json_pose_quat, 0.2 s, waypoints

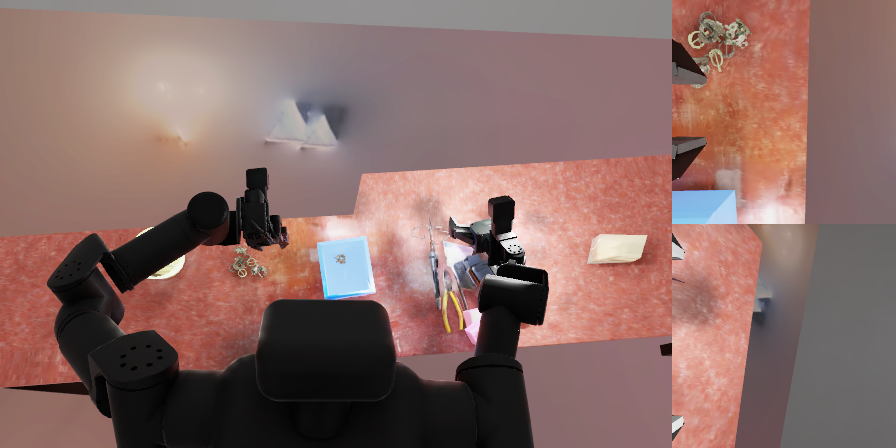R 470 -329 139, 80 21 -57, 27 -96 2, 107. L 380 146 101, 3 -6 -100, 13 -99 7, 44. Camera 1 -10 1259, 35 0 -94, 4 -100 1
{"right": {"position": [0.470, -0.329, 0.139], "rotation": [0.055, -0.876, -0.126, -0.462], "gripper": 0.107}, "left": {"position": [0.380, 0.146, 0.101], "rotation": [0.032, 0.997, 0.067, 0.014], "gripper": 0.044}}

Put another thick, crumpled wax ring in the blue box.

{"left": {"position": [0.385, 0.207, 0.084], "rotation": [0.011, 0.998, 0.066, 0.006], "gripper": 0.045}}
